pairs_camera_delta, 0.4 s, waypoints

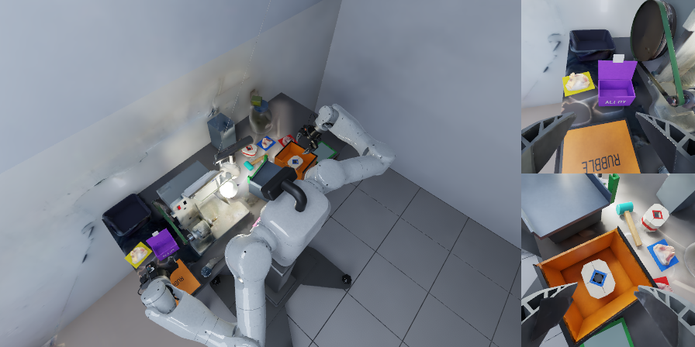R 226 -148 1410, -46 53 71, -33 -85 42, 79. L -419 381 1066, -36 -13 92, 83 -49 26, 79. Camera 1260, 1 -56 -83

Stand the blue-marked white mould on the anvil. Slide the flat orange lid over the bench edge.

R: position x=-22 y=+54 z=+53 rotation rx=+0.1 ry=+1.3 rz=-30.5 | L: position x=-18 y=+48 z=+80 rotation rx=-7.5 ry=-4.4 rz=-9.1
